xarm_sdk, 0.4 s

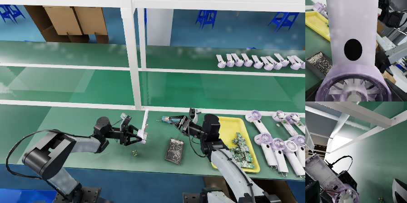R 316 -146 213, 53 81 -24, 18 -38 -91, 80. L 252 19 166, -6 -100 -2, -76 3 65, 63. Camera -57 -54 832, 63 2 -78, 5 -100 1
right.set_servo_cartesian([316.4, -146.2, 213.4, -104.6, -20.5, -27.8])
right.set_gripper_position(692)
left.set_servo_cartesian([251.6, 19.5, 166.4, 91.9, -49.7, -4.7])
left.set_gripper_position(546)

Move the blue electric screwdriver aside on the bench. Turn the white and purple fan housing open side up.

right.set_servo_cartesian([302.8, -123.1, 227.9, -91.2, -37.2, -20.1])
right.set_gripper_position(693)
left.set_servo_cartesian([251.8, 19.4, 166.5, 91.8, -49.8, -4.7])
left.set_gripper_position(278)
